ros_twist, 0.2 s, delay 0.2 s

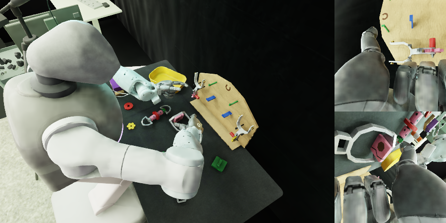R 473 -74 74, -5 66 -75, -99 4 11, 95, tips -63 -44 200, -65 -157 197, -27 -79 96, -7 -82 91, 12 -87 82. L 553 67 167, 49 -87 5, 76 40 -52, 96, tips -64 42 195, -67 156 194, -26 79 97, -7 82 92, 11 86 82. Camera 86 -554 926, 32 54 -78, 86 -51 0

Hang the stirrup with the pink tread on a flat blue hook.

right_twist: {linear: {x: 0.023, y: -0.084, z: -0.005}, angular: {x: -0.37, y: -0.14, z: 0.10}}
right_gripper: {position: 0.095}
right_thumb: {thumb_x: 0.000, thumb_y: 0.000, thumb_z: 0.000}
right_index: {index_x: 0.000, index_y: 0.000, index_z: 0.000}
right_middle: {middle_x: 0.000, middle_y: 0.000, middle_z: 0.000}
right_ring: {ring_x: 0.000, ring_y: 0.000, ring_z: 0.000}
right_little: {little_x: 0.000, little_y: 0.000, little_z: 0.000}
left_twist: {linear: {x: 0.000, y: 0.000, z: 0.000}, angular: {x: 0.00, y: 0.00, z: 0.00}}
left_gripper: {position: 0.096}
left_thumb: {thumb_x: 0.000, thumb_y: 0.000, thumb_z: 0.000}
left_index: {index_x: 0.000, index_y: 0.000, index_z: 0.000}
left_middle: {middle_x: 0.000, middle_y: 0.000, middle_z: 0.000}
left_ring: {ring_x: 0.000, ring_y: 0.000, ring_z: 0.000}
left_little: {little_x: 0.000, little_y: 0.000, little_z: 0.000}
